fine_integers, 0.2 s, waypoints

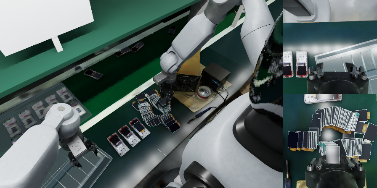R 399 -228 72, -1 0 -100, 99 -11 -1, 42. L 350 290 166, -9 0 -100, 1 100 0, 67. Camera 41 274 901, 46 -41 -79, -66 -75 0
39915,-22762,7231,-23309,-20977,29,4195,35003,28984,16563,-114,-30506,41,6705

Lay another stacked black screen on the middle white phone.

39909,-21175,7459,-24043,-20126,7,3800,35020,28970,16568,-108,-30507,38,6709
